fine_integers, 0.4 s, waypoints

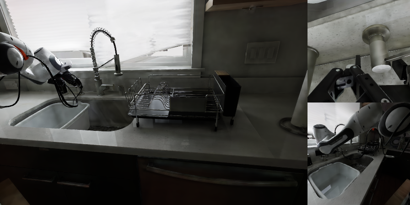R 703 541 64, 59 7 -80, -10 100 1, 54. Camera 94 -605 413, 73 56 -40, 59 -81 -5
70313,54118,6405,-1166,25028,561,5399

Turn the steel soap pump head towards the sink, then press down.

70654,54688,5984,-923,25068,210,5435
